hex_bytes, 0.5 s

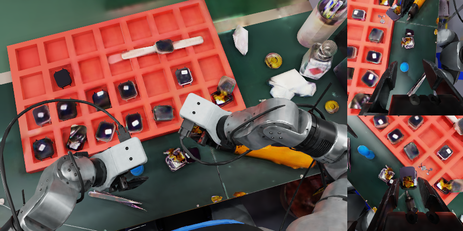R 48 640 170, -47 85 24, 45 0 89, 36. L -71 629 88, 58 79 20, 39 -5 -92, 50. Camera 716, 0 96 30, 100 0 0

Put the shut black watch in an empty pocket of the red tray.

83B9498237307F393DB2186C7C28698267957E3622
